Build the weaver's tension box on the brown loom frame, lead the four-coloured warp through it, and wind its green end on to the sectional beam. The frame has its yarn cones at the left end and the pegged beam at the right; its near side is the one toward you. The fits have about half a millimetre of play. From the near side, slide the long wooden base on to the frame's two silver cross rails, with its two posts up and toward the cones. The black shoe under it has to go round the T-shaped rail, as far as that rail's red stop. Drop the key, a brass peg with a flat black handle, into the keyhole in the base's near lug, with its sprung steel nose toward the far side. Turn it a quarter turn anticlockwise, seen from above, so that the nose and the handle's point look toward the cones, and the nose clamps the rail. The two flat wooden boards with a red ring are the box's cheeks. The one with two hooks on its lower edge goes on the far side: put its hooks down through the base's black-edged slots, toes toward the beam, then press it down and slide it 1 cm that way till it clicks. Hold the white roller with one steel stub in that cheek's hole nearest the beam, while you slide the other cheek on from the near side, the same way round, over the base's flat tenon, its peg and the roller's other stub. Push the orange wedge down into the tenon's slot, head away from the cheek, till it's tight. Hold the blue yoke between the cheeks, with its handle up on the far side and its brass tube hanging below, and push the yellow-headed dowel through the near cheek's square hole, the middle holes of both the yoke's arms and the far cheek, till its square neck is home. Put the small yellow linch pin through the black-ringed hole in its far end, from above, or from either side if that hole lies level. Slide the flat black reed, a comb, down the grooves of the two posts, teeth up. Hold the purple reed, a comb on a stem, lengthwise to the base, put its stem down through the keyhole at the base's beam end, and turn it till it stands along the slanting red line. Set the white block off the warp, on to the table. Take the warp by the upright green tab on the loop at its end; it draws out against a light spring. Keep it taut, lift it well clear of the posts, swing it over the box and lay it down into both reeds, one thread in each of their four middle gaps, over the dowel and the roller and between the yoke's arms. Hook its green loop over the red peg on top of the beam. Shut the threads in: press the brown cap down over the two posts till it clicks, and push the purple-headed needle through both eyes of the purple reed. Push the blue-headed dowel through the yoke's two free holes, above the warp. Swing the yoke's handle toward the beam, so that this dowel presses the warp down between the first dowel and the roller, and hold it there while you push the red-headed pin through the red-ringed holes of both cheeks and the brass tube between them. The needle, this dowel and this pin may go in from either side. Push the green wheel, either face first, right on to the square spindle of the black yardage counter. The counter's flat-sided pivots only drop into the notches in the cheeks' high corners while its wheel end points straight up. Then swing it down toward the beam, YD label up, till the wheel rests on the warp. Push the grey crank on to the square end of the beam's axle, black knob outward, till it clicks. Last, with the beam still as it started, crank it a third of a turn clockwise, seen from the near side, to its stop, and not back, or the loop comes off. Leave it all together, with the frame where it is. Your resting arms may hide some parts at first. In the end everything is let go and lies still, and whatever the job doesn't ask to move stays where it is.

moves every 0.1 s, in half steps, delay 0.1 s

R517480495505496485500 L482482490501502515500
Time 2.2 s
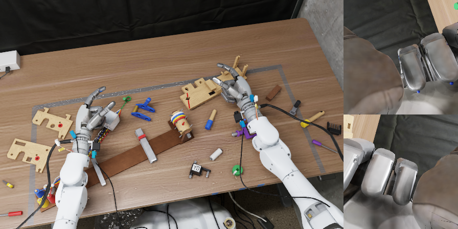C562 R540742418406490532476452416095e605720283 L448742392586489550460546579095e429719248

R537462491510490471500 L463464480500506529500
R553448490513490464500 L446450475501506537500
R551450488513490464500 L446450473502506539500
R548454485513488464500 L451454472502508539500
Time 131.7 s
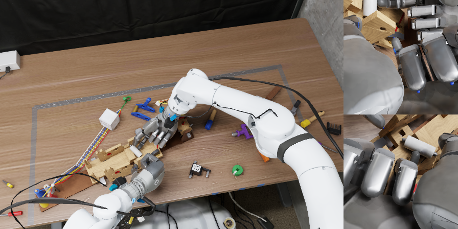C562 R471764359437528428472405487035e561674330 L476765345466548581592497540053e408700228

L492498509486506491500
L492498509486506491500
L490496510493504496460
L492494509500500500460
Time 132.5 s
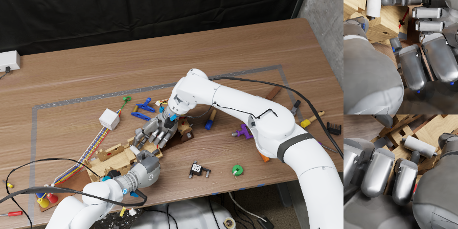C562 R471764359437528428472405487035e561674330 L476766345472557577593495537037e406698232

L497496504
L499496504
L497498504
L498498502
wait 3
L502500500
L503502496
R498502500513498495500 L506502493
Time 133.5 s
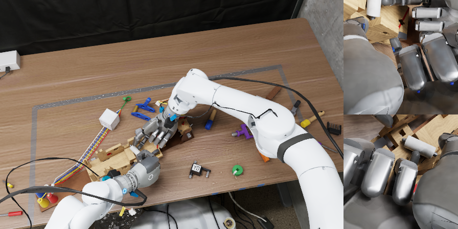C562 R471764359437528428472405487035e562673330 L476766345472557577593495537037e406698232

R498504498527496489500 L506502489
R494498491531494488500 L510502482
R494496491531492488500 L515502478
R492498488529492489500 L512500460504498503490
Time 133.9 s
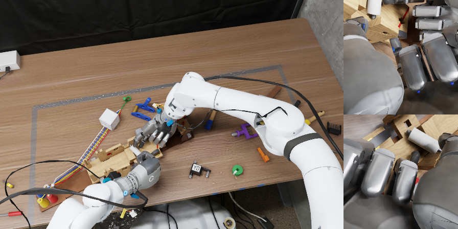C562 R472765360443550435464413466035e566673331 L476765344471556578593495537037e406697229

R494500489524494491500 L509502447505494505490
R496500489518496493500 L512510443502496502490
R498500491515496495500 L512510451500496500490
R499502494513498495500e500488502 L506506458502496502490
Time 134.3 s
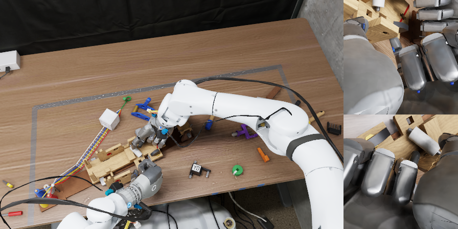C562 R471765359448563442460422451035e568673331 L476764337466551579591496542037e405694224

R497502493511498494500e495486503 L508506463
R502502502511498494500 L509508467500498500490
R500500500509498496500 L506506473e507504475
R499500496507498497500 L508508471498498500490e507506475
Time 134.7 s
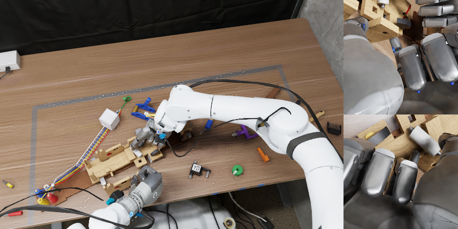C562 R471766359451569446458427446035e567672331 L476764332463548579590497543037e404692221

R499500494 L508506479
R499504496514496493500 L509506486
R501506496527496487500e486494499 L508506491
R495506487531494486500e482496498 L507506493
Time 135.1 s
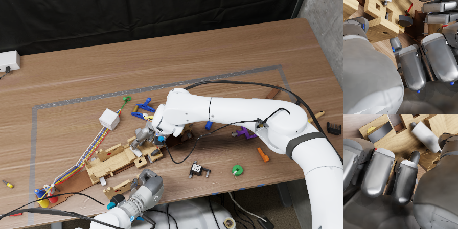C562 R471766359455576454455436438035e566672331 L476764330463549579590497544037e405693219

R496506489531492486500 L507506493
R496506491531492486500 L506506491e509510487
R496508489531492486500 L506504493e509510487
R497508487516494493500e480496496 L503502496
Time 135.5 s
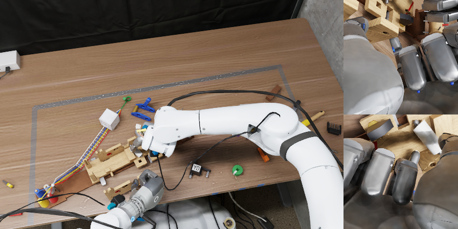C562 R471767359466590472453458423035e562672330 L477764330463549579590497544037e406693218

R496504489e492488500
R502498502
hold
hold
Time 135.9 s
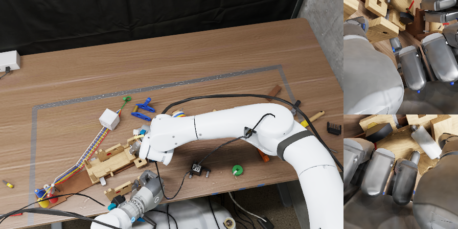C562 R470767357467590472454459422035e560671330 L477764330463550579590497544037e406694217

hold
hold
R500506498502500500491
R498512498504498501491
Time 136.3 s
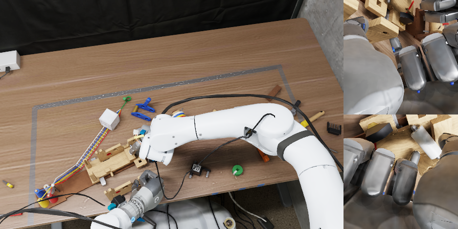C562 R470767357467590473454459421033e560672330 L477764330463550579590497544037e406694217

R499516496505498503500
R498516491505498503500
R498514491e496492501
R497512493e491486502
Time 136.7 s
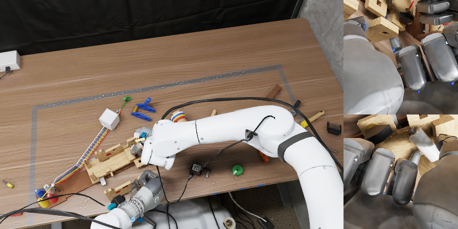C562 R470770356465590475455461420028e561673330 L477764330463550579590497544037e406694217

R500506502
R500504502
R500504502500500500472
R500504502500500500472
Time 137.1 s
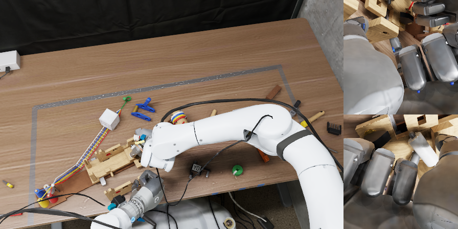C562 R469771356465590475456461419018e560671330 L477764330463550579590497544037e406694217

R504504503500500500485
R504504503500500500485
R504504503500500498485
R504504503
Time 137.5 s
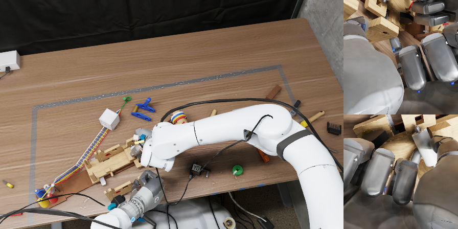C562 R469771356465590475456461419018e560671330 L477764330463550579590497544037e406694217

R504504503
R504504503
R504504503
R504504503
R504504503
R504504503
R504504503
R509494498498504500490
R515482495494506499490
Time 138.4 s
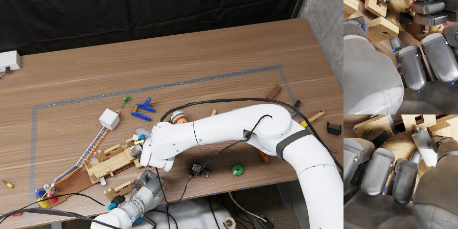C562 R470770356465590475455460420018e560671330 L477764330463550579590497544037e406694217

R513478497486508499490
R504474503482512500490
R501478506480514500490e489460506
R500480508480514500490e483458505
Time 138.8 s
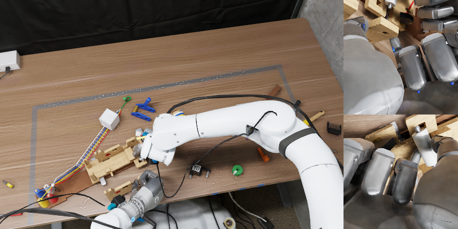C562 R472768353464586464449449430018e560668331 L477764330463550579590497544037e406694217

R503480515482514498490
R505482513480514498490
R500488508488508500490
R498492510
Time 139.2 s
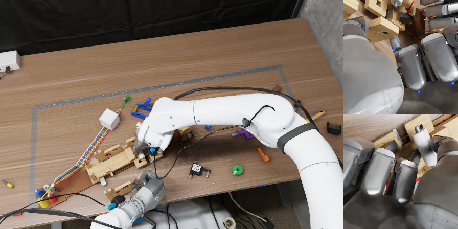C562 R473765355461581457443442442018e558663331 L477764330463550579590497544037e406694217

hold
hold
hold
R496498501491494506490 L503502515
R495500503481490512490 L504504531
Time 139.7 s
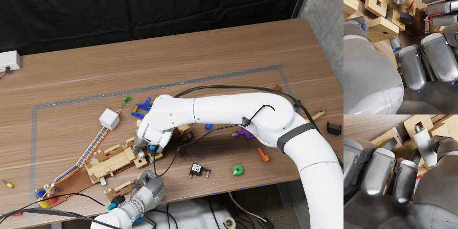C562 R472765354461579454446439442018e558663331 L477765330463550578590497544037e407695218

R501500506488496508490 L503500527
R503500507489498506490 L503500525
R496498501486494509490 L503504523
R500498508486494509490 L503502525
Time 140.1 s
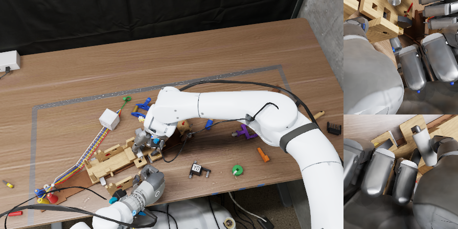C562 R471765354458571444453430446018e560663332 L477766335463550578590497544037e408699220

R503500507493498505490 L503498517
R503502505495498503490 L503498513502502500490
R500502502493496505490e498490502 L503502513
R501502506491496504490e498490502 L501502516
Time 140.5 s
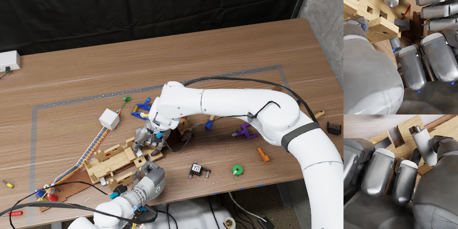C562 R471764354457565438458424450018e561662332 L478766338464549579590497543037e409701223

R504502509493496505490 L503502517
R501502506493498505490 L503500517
R502504502495498503490 L502500511
R501504504 L501498506
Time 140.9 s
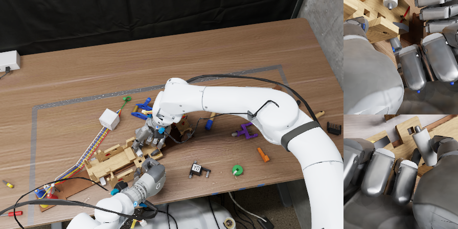C562 R471764356457561434461421452018e560661332 L478766341464549579590497543037e410702224

hold
hold
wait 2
R502502500503502496490
R502502500507502493490
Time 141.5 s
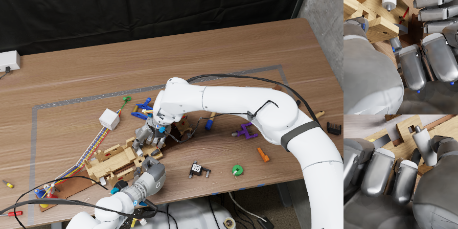C562 R471765356457562435460422452018e560661332 L478766341464549579590497543037e410703225

R498500498505502495490
R497496495
hold
hold
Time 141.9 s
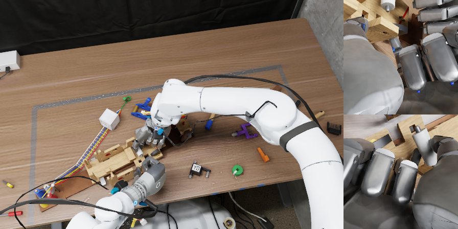C562 R471765356458564436458424451018e559661332 L478766341464549579590497543037e410703225

hold
hold
hold
hold
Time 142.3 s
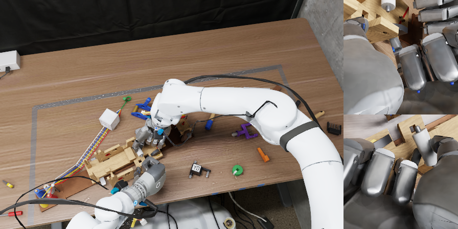C562 R471765356458564436458424451018e559661332 L478766341464549579590497543037e410703225

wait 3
R499500504
R497500505502498502490
R497500505
R497500504
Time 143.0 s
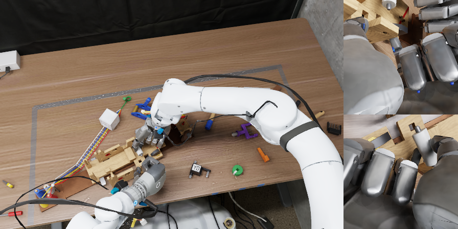C562 R471765357457564437459424450018e559661332 L478766341464549579590497543037e410703225

R499502506
R498502508
R497502505
R497502505
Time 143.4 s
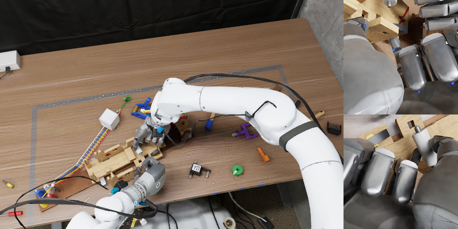C562 R470765358457564436459424450018e559661332 L478766341464549579590497543037e410703225

R497502505
R499502504
R499502504
R500500500
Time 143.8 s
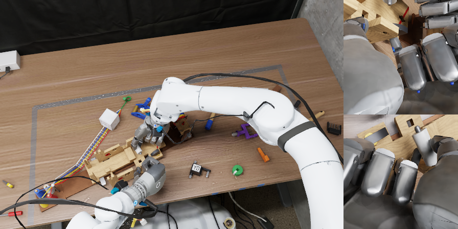C562 R470764358457564436459424450018e558661331 L478766341464549579590497543037e410703225

R500500500
hold
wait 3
L499502506
L496502509502502500490
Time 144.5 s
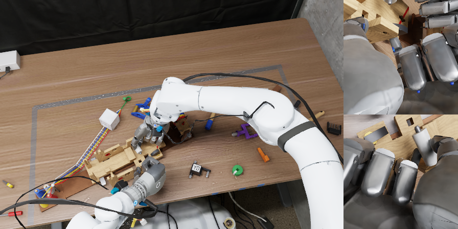C562 R470764358457564436459424450018e558661331 L478766341464549579590497543037e410703225

L494500511
L494500509
L494500509
L494500507
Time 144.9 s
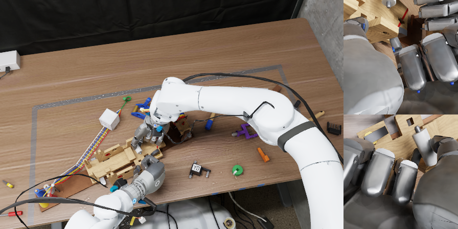C562 R470764358457564436459424450018e558661331 L477766343464549580591497542037e410703226

L494500507
L497500505
L496500507
L494500509
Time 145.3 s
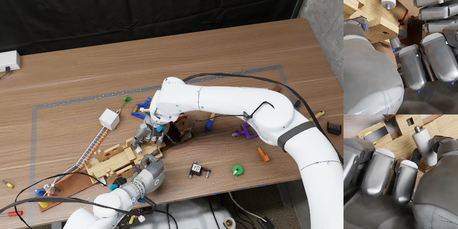C562 R470764358457564436459424450018e558661331 L477766344465549580591497542037e410703226

L494500507
L495500505
L495500505
L495500505
L495500505
L495500505
L495500503
L495500503
L495498503
L496498501
L496498499
L494496499
L496498499
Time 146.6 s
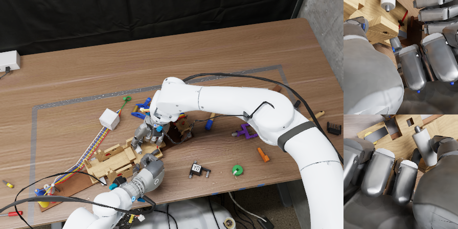C562 R470764358457564436459424450018e558661331 L477766344465549580591497542037e410703226

hold
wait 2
L498500502502500502490
hold
L500500502504498501490
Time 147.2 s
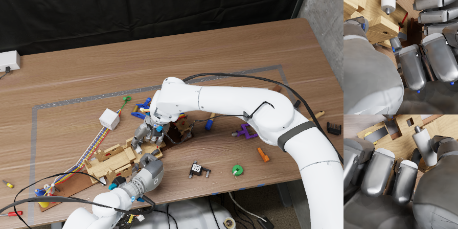C562 R470764358457564436459424450018e558661331 L476766344464548580591497542037e410703226

L497500504
L497502504504500503490
L497502504504500503490
hold
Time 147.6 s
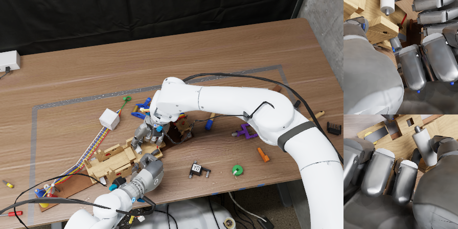C562 R470764358457564436459424450018e558661331 L476766345463545581590497543037e410703226

hold
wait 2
L497500505
L496500507
L496500509
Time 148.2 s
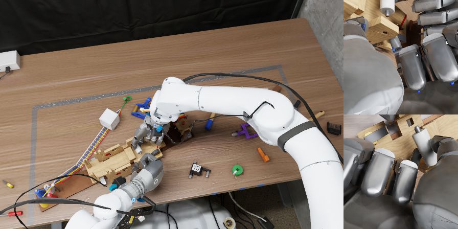C562 R470764358457564436459424450018e558661331 L476766346463545581590497543037e411703226

L496500509
L496500509
L496502509
L497502505
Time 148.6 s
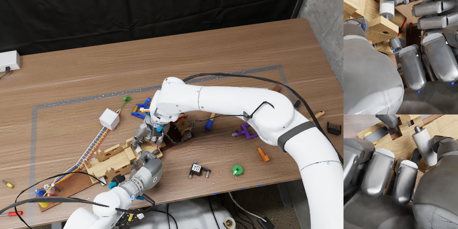C562 R470764358457564436459424450018e558661331 L475766347463545581590497543037e411704227

hold
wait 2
L500500502500498502490
L499500504
L499500506
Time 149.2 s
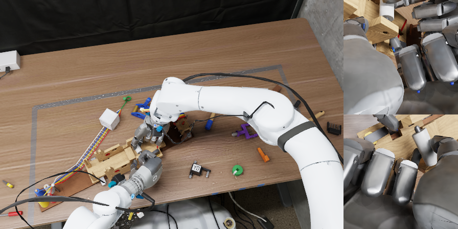C562 R470764358457564436459424450018e558661331 L475766348462545581590497544037e411704227

L497500505
L497500505
L499500506
L499500506500500502490
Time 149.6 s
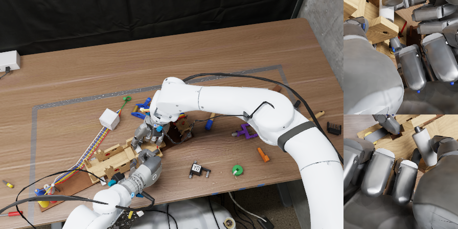C562 R470764358457564436459424450018e558661331 L474766349462544581590498544037e411704228

L499500506
L499500504
hold
hold
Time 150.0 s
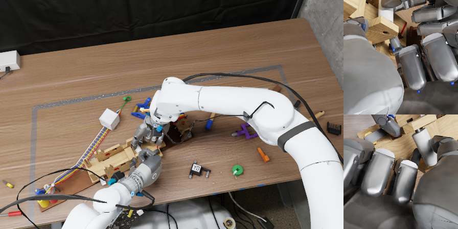C562 R470764358457564436459424450018e558661331 L474766350462544581590498544037e411704228

hold
L498500502
L498500502500502498490
hold
L496500501502500500490
L497500504
L497500504
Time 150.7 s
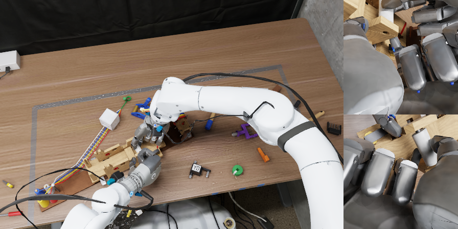C562 R470764358457565437459424450018e558661331 L474766350462544582590497543037e411704228

hold
L497500504
hold
hold
hold
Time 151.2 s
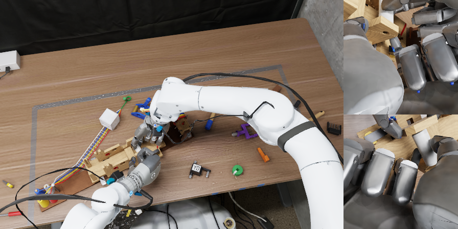C562 R470764358457565437459424450018e558661331 L473766350462544582590497543037e411704228

hold
R500500500500500500514
R500500500500500500511
R500500502500500500520
R502498502500500500513
R503496505500500500506
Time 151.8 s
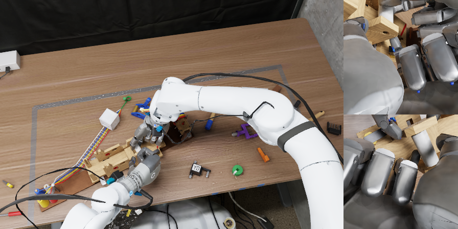C562 R470764358457564436459424450034e558661331 L473766350462544582590497543037e411704229

R505496507
R505498507
R505500505
R503500505
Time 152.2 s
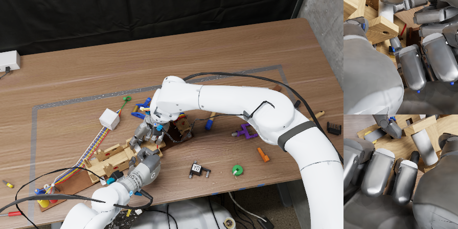C562 R470764359457564436460423450035e558661331 L473766350462544582590497543037e411704229

R503500505
hold
hold
hold
